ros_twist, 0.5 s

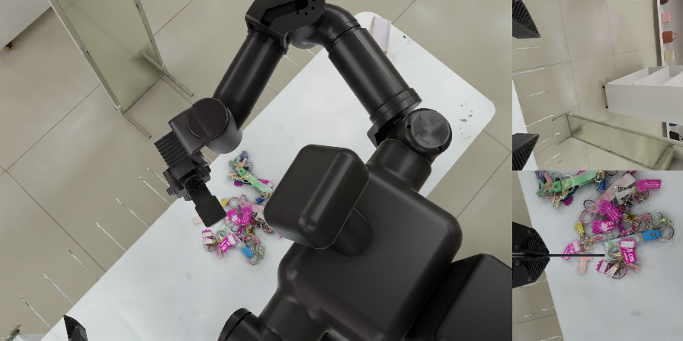R 330 42 131, 0 1 -100, 37 93 1, 3. L 374 444 234, 74 -29 -61, -36 -93 1, 103. Camera 44 194 1316, 16 -23 -96, -81 -59 0

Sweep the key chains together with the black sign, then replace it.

right_twist: {linear: {x: 0.027, y: -0.248, z: -0.002}, angular: {x: 0.00, y: 0.00, z: 1.35}}
right_gripper: {position: 0.000}
left_twist: {linear: {x: 0.000, y: 0.000, z: 0.000}, angular: {x: 0.00, y: 0.00, z: 0.00}}
left_gripper: {position: 0.103}
